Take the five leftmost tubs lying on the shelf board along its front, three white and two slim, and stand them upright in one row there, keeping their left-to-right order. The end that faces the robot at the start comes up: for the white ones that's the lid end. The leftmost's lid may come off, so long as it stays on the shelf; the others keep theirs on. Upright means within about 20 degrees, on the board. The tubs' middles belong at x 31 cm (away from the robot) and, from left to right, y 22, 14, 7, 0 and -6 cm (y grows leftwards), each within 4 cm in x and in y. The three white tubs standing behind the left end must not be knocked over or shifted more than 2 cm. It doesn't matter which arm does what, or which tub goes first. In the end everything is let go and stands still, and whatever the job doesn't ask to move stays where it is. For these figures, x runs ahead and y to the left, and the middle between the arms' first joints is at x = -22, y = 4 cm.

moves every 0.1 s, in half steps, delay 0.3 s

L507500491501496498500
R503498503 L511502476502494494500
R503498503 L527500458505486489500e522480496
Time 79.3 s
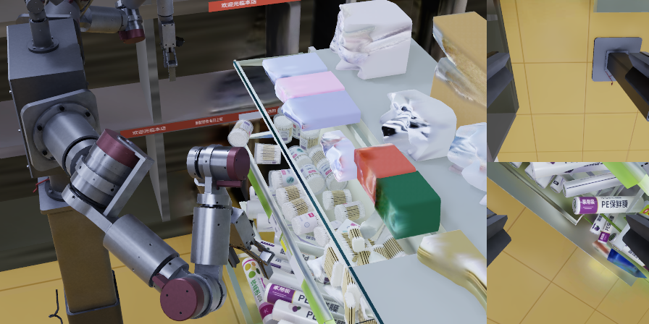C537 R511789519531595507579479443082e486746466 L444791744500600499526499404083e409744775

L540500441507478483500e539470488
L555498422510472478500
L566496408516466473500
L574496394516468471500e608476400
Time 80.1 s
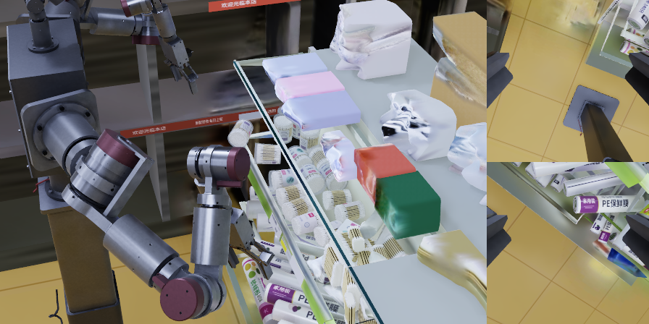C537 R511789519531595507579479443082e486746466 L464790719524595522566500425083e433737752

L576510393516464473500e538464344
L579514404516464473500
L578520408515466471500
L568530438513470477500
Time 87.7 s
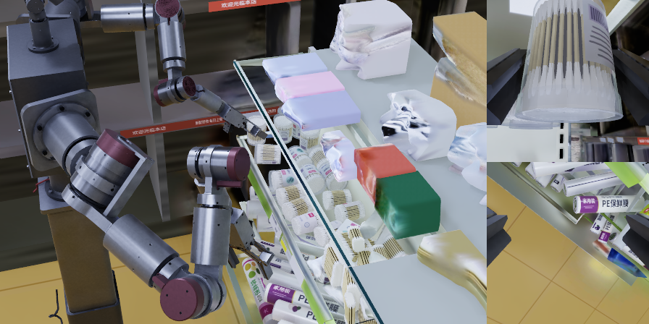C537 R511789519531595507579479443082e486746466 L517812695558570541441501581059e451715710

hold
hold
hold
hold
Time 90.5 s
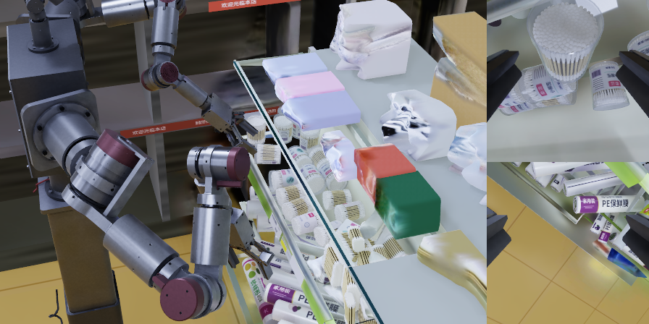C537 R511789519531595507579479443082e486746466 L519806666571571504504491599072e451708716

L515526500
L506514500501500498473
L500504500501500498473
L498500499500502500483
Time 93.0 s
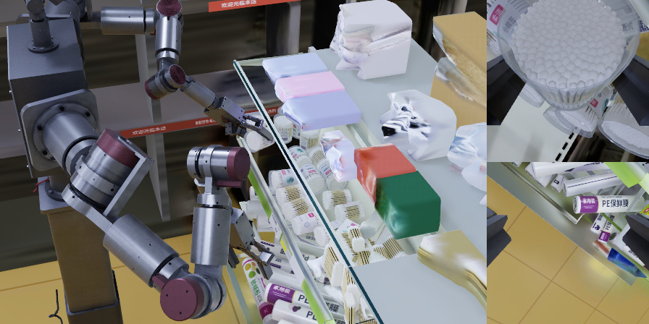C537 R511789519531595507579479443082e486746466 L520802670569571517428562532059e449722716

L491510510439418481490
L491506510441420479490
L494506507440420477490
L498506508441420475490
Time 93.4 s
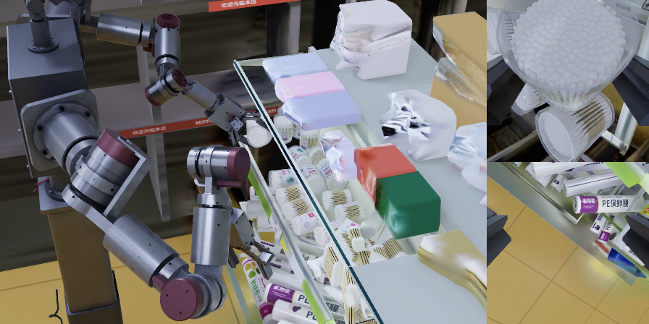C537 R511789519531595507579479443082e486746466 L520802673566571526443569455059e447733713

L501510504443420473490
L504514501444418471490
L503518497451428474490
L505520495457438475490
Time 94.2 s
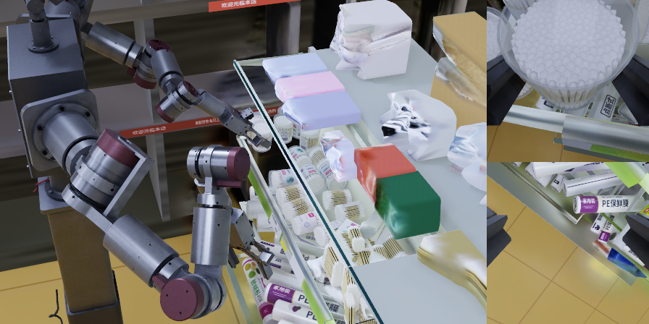C537 R511789519531595507579479443082e486746466 L521807676559571539550506414059e440744699

L502516499
L501514498
L500508500
hold
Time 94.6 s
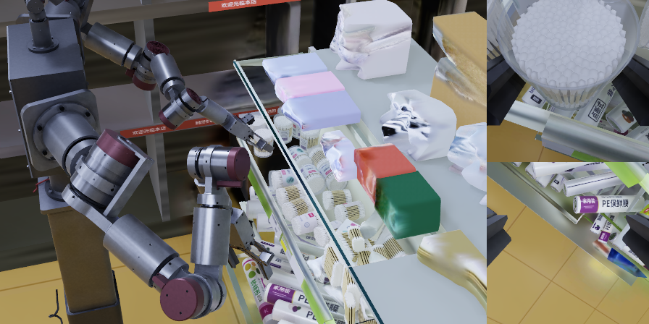C537 R511789519531595507579479443082e486746466 L522811676558571540556501417059e440744696

hold
hold
L500504500
L500508500
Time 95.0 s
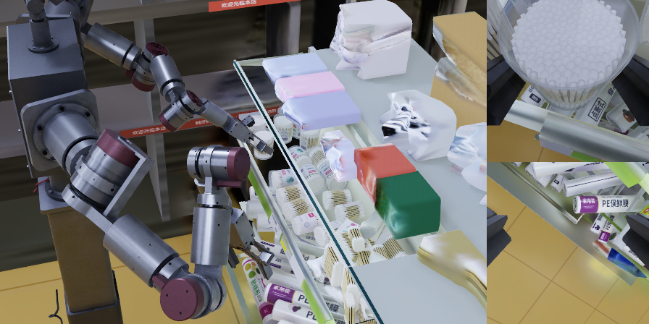C537 R511789519531595507579479443082e486746466 L522812676558571540556501417059e439745695

L500506500500498500514
Re499486487 L500502500500498500512
Re499486487 L499500498500500500509
R501498496
R500500500
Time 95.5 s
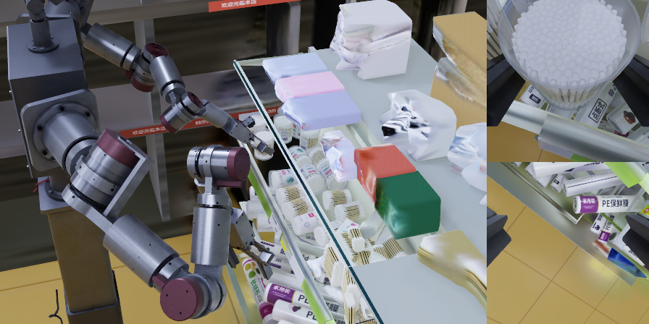C537 R511790519530595507579479443082e486746465 L522813676558571540556501417070e439745695

hold
R499500512502502501500 L493492496
R500500521502502499500 L486484492
R501498548505504495500 L468462482e514480508
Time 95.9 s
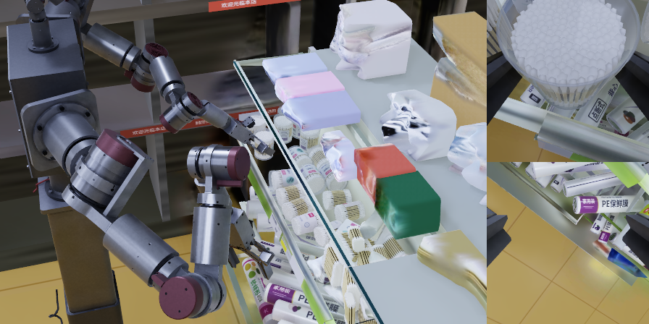C537 R511789519531595507579478443082e486745466 L522813676558571540556501417070e439745695

R503496571508508494500e548502566 L453442474e517472507
R503496605512510493500e558504596 L434426500
R507494621515512490500 L414420525
R506494631515512490500 L418444576
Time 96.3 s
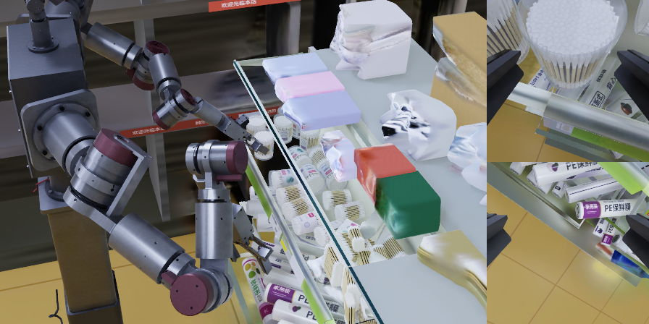C537 R511790527533594508575479437082e491747476 L515806672558571540556501417070e440743697

R503496634515512490500 L428470613
R502498638515512490494 L438488630
R503498634515512490494 L447498635e484516629
R505498635515512490494 L458504617e482506613
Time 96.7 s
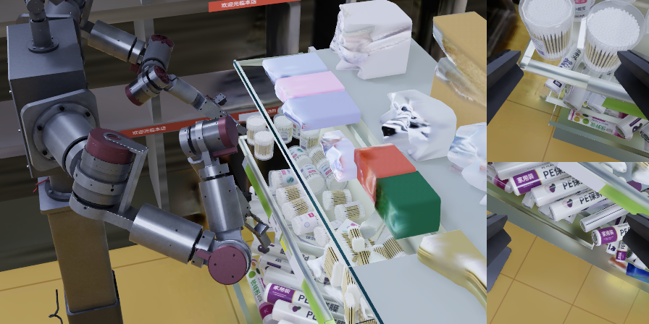C537 R513789553541590514565482426082e499750499 L498793684558571539555500417070e442744711

R506502631515514490500 L468504597
R508504631515514490500 L479504565
R508504631513514491500e458520596 L488504542
R511506630515514492500e446526593 L494502521
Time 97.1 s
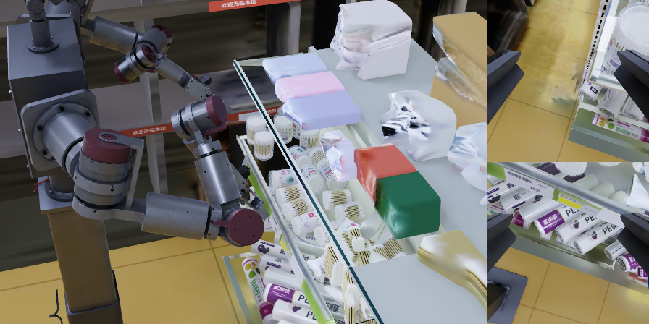C537 R515790580550585518554486417075e498752523 L489793707558571539555500417070e439747731

R508514631517516490500 L498500506
R514518625515514490494
R520522620513512491494
R525524594510510493495e441520554
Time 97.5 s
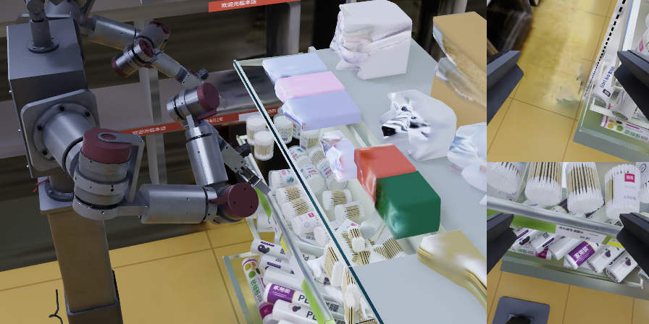C537 R518792607558579520542492410075e490755541 L487794713558571540556501417070e437748738

R527526572509508492500e439528539
R520528541507508496500
R513520518505504497500 Le504490507
R510510507 Le504490507
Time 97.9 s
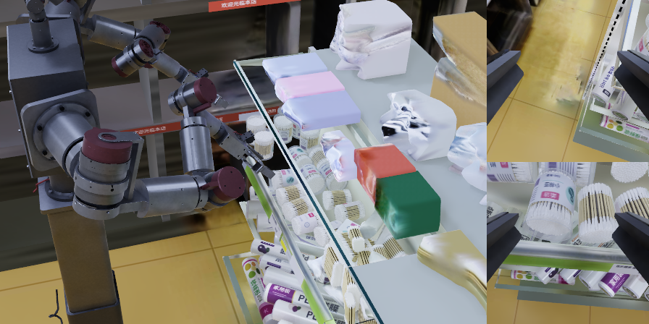C537 R524796627565573521533498406069e482757551 L487794713558571540556501417070e437748738

R506504502e489508501
Re491506504
hold
hold
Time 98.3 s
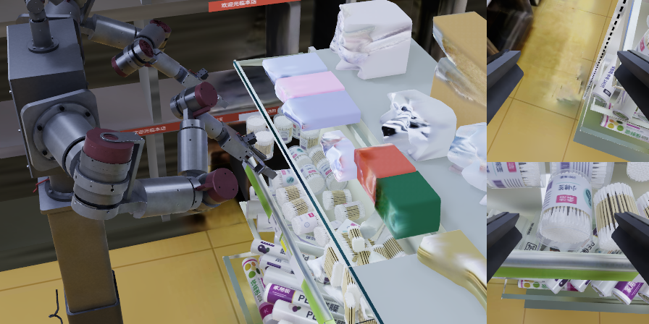C537 R526799630566572521532499405069e477759553 L487794713558571540556501417070e437747738

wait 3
R509508507
R517516513498502499500
R521520521498506499500
R521518527500506500500e471498527
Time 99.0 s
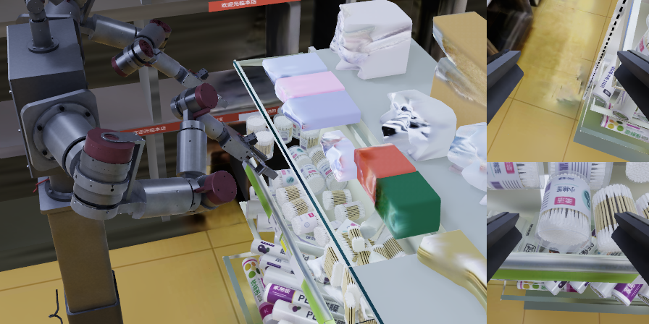C537 R526800630566572522532500405069e476760554 L487794713558571540556501417070e437747738

R523524523e472506517
R519532514
R522534510
R524536511
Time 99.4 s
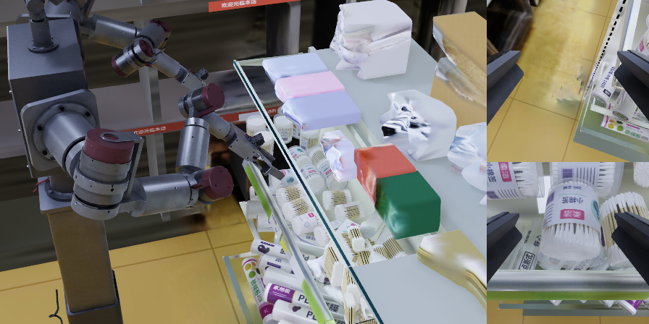C537 R532804635567572519528499404069e474759557 L487794713558571540556501417070e437747738

R520532512
R514528510e481504509
R510522507e481506507
R508520502
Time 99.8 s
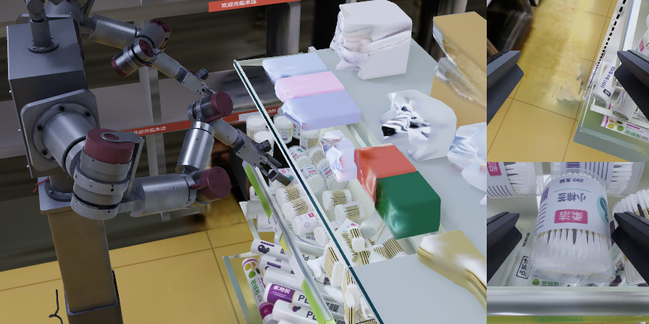C537 R537812637567572519528499404069e472760558 L487794713558571540556501417070e437747738

R504510501500500500477
R500502500500500500477
R500500500500500500486
R500500500500500500486
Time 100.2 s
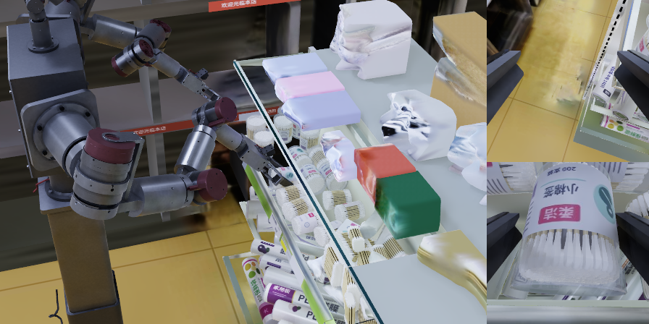C537 R538815638567572519528499404060e470760559 L487794713558571540556501417070e437747738

R500500500500500500486
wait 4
R496496499
R492490500
R485474500494492498490
R480458498487482496490
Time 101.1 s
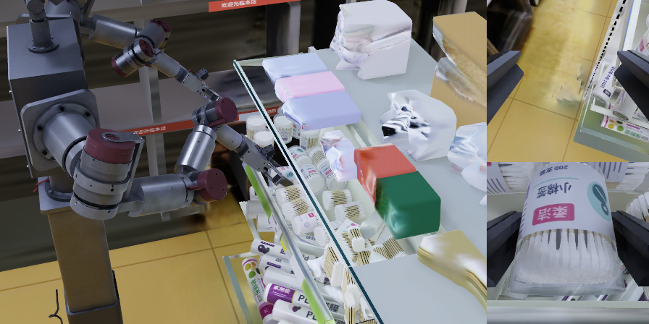C537 R538815638567572519529499404060e470760559 L487794713558571540556501417070e437747738

R479458502469462491490
R481460507456446485490e510492501
R488472513447432481490e513492498
R489488518440422479490
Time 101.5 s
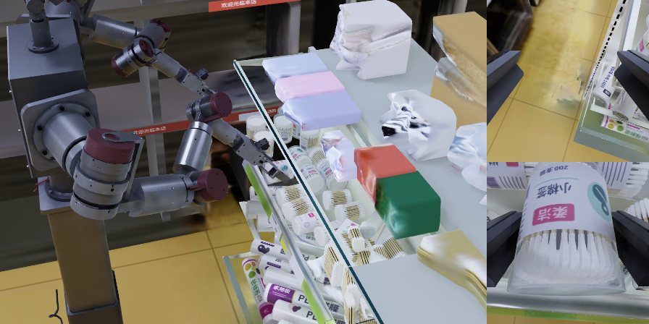C537 R533808639566572521545485412060e471760558 L487794713558571540556501417070e437747738

R494494521438422476490
R497496526439420474490
R494496529439418472490e510490501
R496494530442420471490e505492504
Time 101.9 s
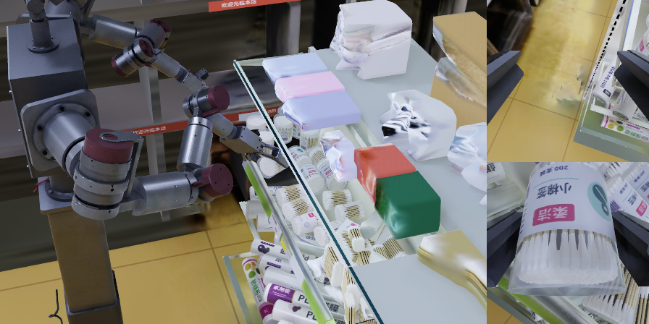C537 R530805642564573526576446465060e475757558 L487794713558571540556501417070e437747738

R492500529442422471490
R494498527442422469490
R492498527443420467490
R493502525443420467490
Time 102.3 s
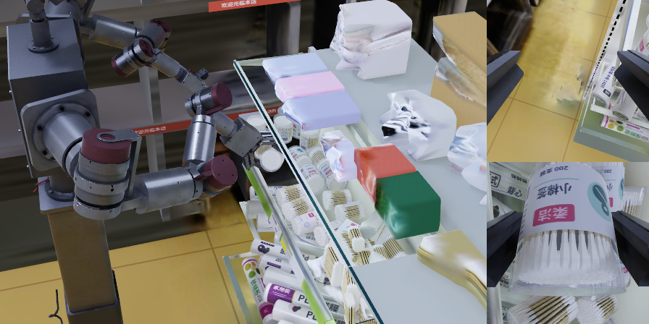C537 R529805648561573531559432543060e478755558 L487794713558571540556501417070e437747738

R495506519443420465490
R494508515446420464490
R494514513450426465490
R500518508454432466490
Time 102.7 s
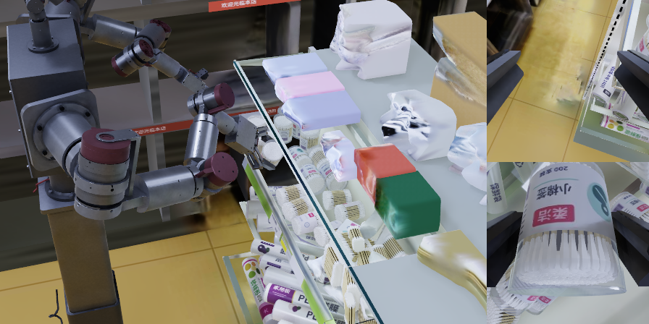C537 R527805654558573537497457590060e479754558 L487794713558571540556501417070e437747738

R499520504467450476490
R500522500480468484490
R502522499490484491490e481524495
R502522499e469530499
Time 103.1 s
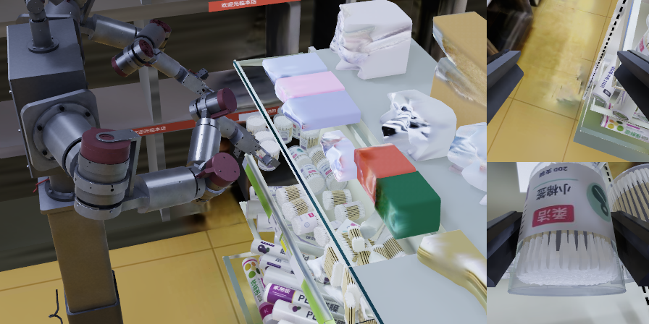C537 R526809656555572541445494583060e480755556 L487794713558571540556501417070e437747738

R499522498
R496516499
R500508500
Re489506503
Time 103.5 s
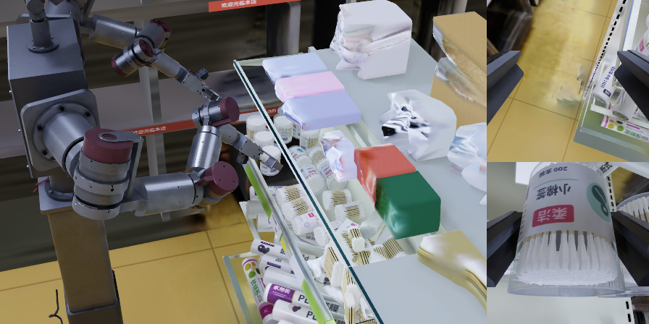C537 R527813655555572542439500579060e478758554 L487794713558571540556501417070e437747738

Re489506503
R498502499
R498502499
hold
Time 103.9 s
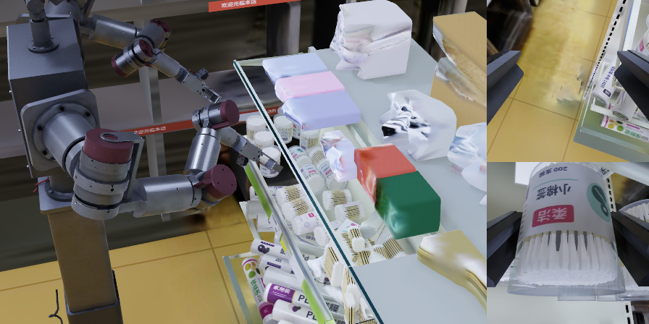C537 R527814655555572542439500579060e477759554 L487794713558571540556501417070e437747738

R500500500498500499514
R500500500498500499513
R499498502500500500510
hold
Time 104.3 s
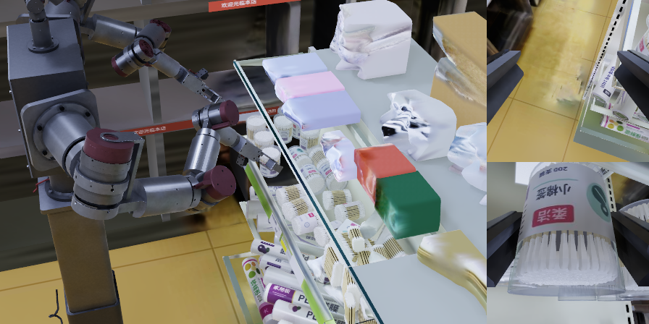C537 R527814655555572542439500579062e477759554 L487794713558571540556501417070e437747738

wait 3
R491490493
R483480487
R468458472
R455440460e489518487
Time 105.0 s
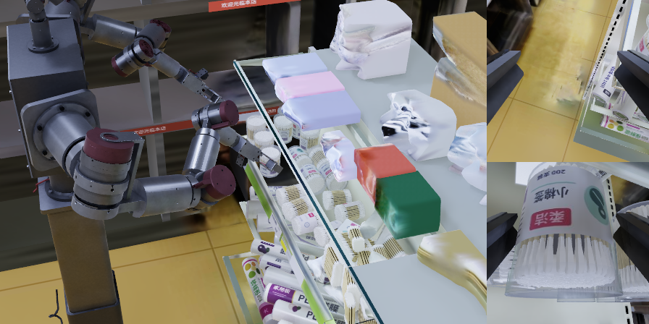C537 R526813655555572542439501579071e476760554 L487794713558571540556501417070e437747738

R465444440500504500500e487526480
R473456426502508501500
R503482401500516500500
R526500387498522499500
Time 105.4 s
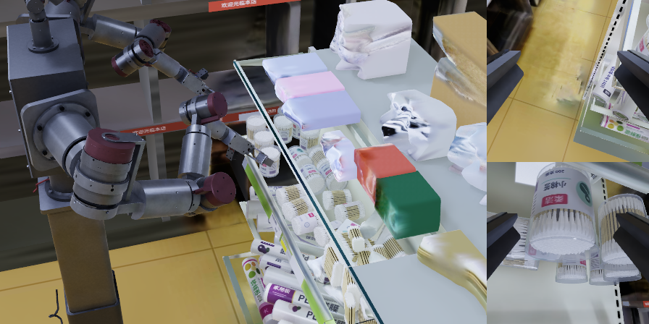C537 R518802648555572542439500579071e476762551 L487794713558571540556501417070e437747738

R534510387498522499492
R535512393500520500492e499530444
R526510424501514498491e495524459
R516510452498510499500
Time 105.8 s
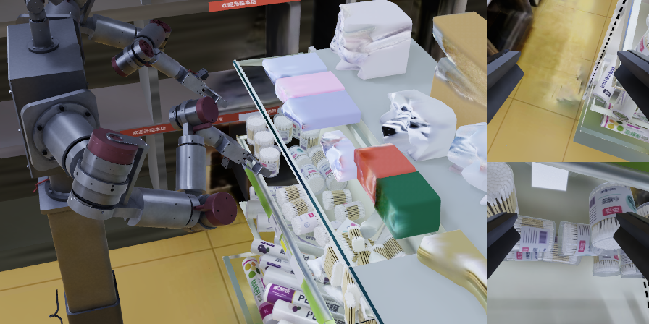C537 R520800626561572535450501587069e477767542 L487794713558571540556501417070e437747738

R509504477
R502502494
hold
hold
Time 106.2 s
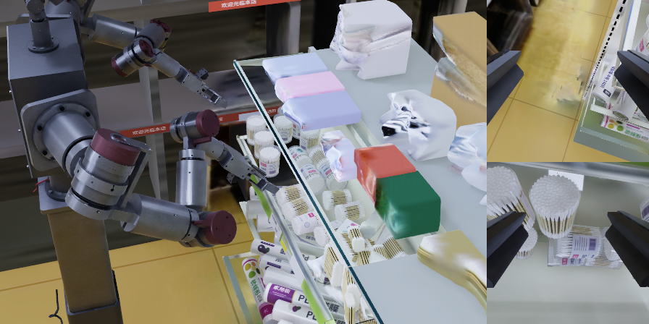C537 R524801615563571529456502590061e477771536 L487794713558571540556501417070e437747738

hold
R517510505
R534520514502502501500
R545530519
R548534520
R546534521
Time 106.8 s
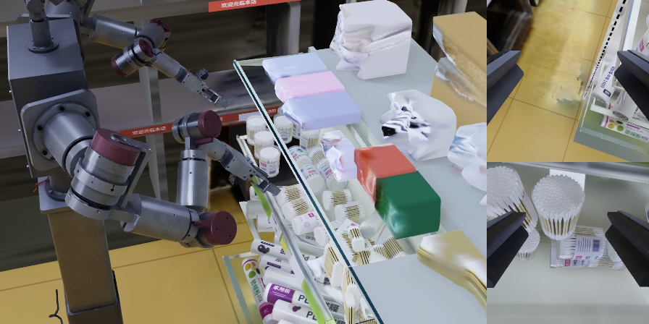C537 R528803616564571529458501591061e477771535 L487794713558571540556501417070e437747738

R541534524
R528532518
R518530511
R512522510
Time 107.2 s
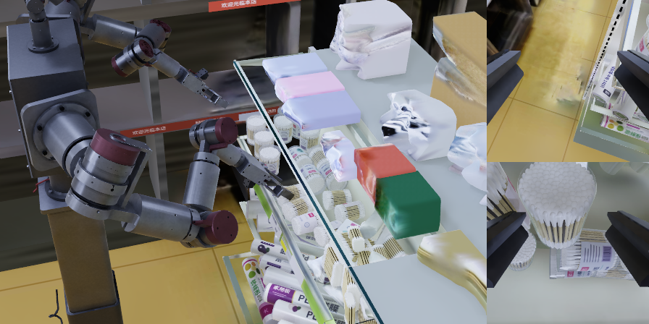C537 R538811620564572528459501591061e478770535 L487794713558571540556501417070e437747738

R509516507e486508504
R503508503500500500473e486508504
R498506501502502501473
R500502500502500501483
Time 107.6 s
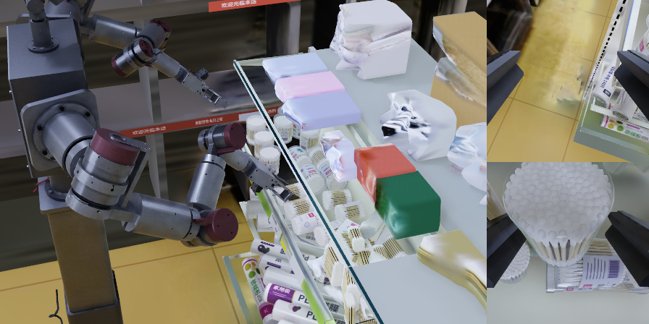C537 R541815622564571529458501591061e477770536 L487794713558571540556501417070e437747738

R500500500500500500488
R500500500500500500488
R500500500500500500488
hold
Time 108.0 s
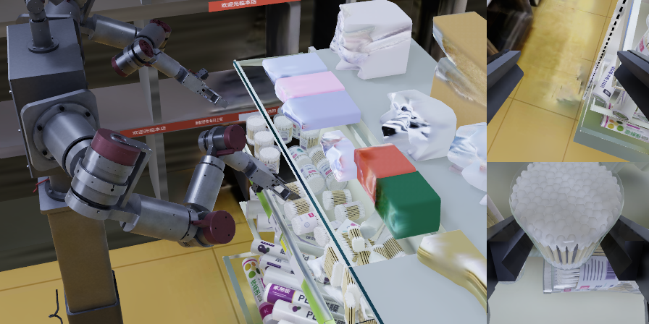C537 R541816623564571529458500591046e476771536 L487794713558571540556501417070e437747738

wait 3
R496494499
R492488500
R484474498505506504490
R480458496513512506490
R479458500530528513490
